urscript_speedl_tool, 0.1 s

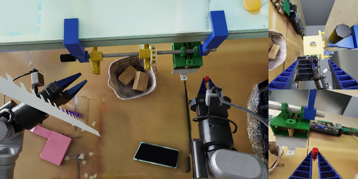R 246 656 195, 4 27 96, 98 -19 1, 14. L -178 640 196, 77 0 64, 0 -100 0, 76. Camera 924, 0 97 24, 100 0 0

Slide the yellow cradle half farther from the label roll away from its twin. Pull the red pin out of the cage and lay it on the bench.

speedl(in_tool([-0.128, 0.067, 0.054, -0.02, -0.60, -0.21]), a=5) # right
rq_move(255) # right
speedl(in_tool([0.000, 0.000, 0.000, 0.00, 0.00, 0.00]), a=5) # left
rq_move(67) # left
